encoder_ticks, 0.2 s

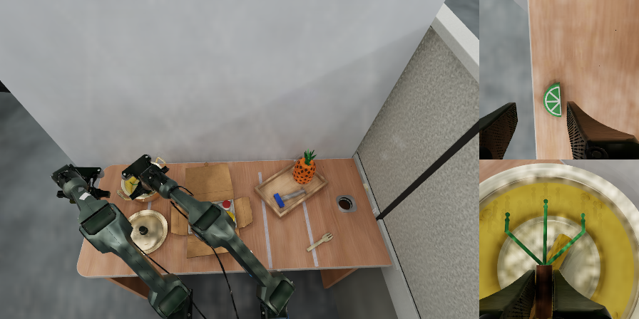R joints 47 145 -129 -2 51 1, 409 303 52, 33 37 -87, 74 -67 0, 14. L joints 43 129 -107 1 65 43, 340 496 64, 10 11 -99, 2 -99 -11, 45. Camera -122 -37 1001, 56 -2 -83, -3 -100 0
2584,3694,578,2027,2629,2062,14,2540,3514,831,2057,2793,2539,45

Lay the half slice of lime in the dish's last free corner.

2584,3697,576,2026,2628,2069,9,2540,3514,831,2057,2793,2539,46
